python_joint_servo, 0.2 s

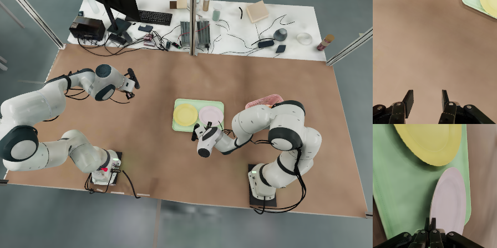R joints 34 21 33 -140 -89 122 61, 310 -152 50, 73 -13 -67, 66 -11 74, 3. L joints -44 -27 24 -154 23 142 23, 423 381 242, 25 -5 -97, -84 -51 -19, 46. Camera -146 -16 1266, 35 2 -94, 8 -100 1
right.servo_j([0.592, 0.369, 0.581, -2.450, -1.553, 2.134, 1.057])
right.gripper.move(0.003)
left.servo_j([-0.766, -0.479, 0.424, -2.683, 0.403, 2.482, 0.407])
left.gripper.move(0.046)

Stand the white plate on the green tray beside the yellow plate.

right.servo_j([0.612, 0.391, 0.579, -2.447, -1.558, 2.082, 1.107])
right.gripper.move(0.000)
